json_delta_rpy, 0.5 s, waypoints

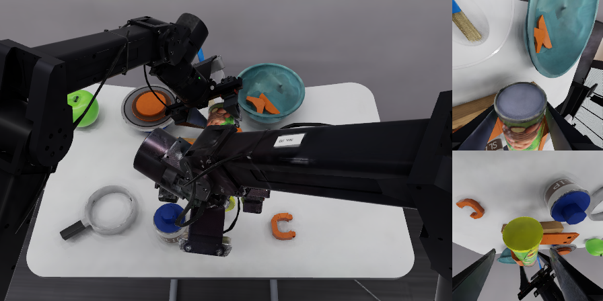R 257 -2 121, 40 -4 -91, 13 99 2, 87. L 432 -13 77, -6 -52 -85, -5 -85 53, 67. Camera -33 -27 708, 53 1 -85, 0 -100 -1

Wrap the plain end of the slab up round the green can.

{"right": {"position": {"x": 2.4, "y": -1.1, "z": 3.8}, "rotation": {"roll": -2.4, "pitch": -3.3, "yaw": 2.4}, "grip": 1.00}, "left": {"rotation": {"roll": -0.1, "pitch": -0.1, "yaw": -0.2}, "grip": 0.56}}
